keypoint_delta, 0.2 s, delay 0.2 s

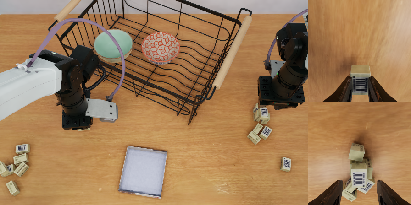R 305 645 356, 1 100 4, 100 0 -10, 41. L -189 675 314, -2 100 -2, 11 -1 -99, 19. Camera 721, 0 87 49, 100 0 0

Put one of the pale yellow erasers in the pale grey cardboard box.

R500500500504500500496500500 L582461402525496593536474576
